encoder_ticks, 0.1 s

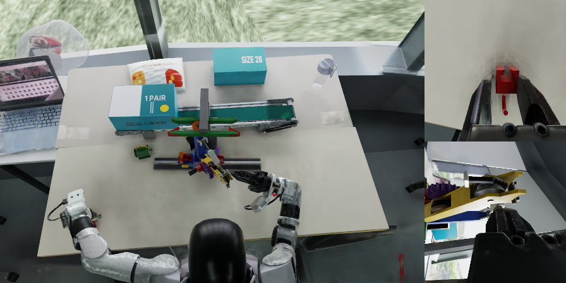R joints -40 -18 -21 21 -16 -88 48, 282 -55 227, 25 93 27, -20 -22 95, 0. L joints -56 88 -64 49 -75 60 -31, 211 434 21, 18 6 -98, 34 -94 0, 22. Camera -30 8 1063, 45 0 -90, -3 -100 -2
1588,1840,1805,2289,1867,1051,2592,0,1409,3055,1323,2609,1200,2732,1698,22

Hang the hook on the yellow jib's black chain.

1588,1840,1805,2289,1867,1051,2592,0,1413,3061,1316,2618,1211,2733,1697,0
